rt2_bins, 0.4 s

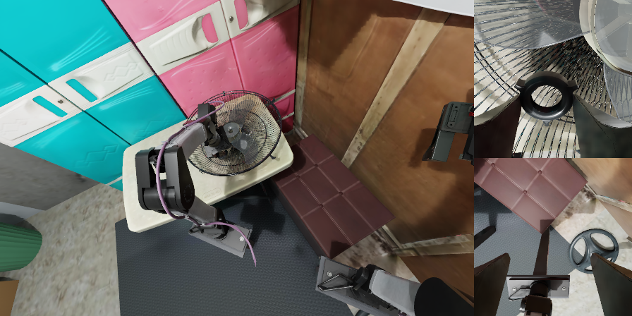R 279 -275 316, 47 0 -88, 0 -100 0, 87. L 291 339 59, 28 22 -93, 64 -77 2, 53. Camera -7 -12 730, 37 35 -86, 35 -91 -22

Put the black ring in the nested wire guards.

0 128 128 128 128 128 128 0 128 128 121 128 129 127 35
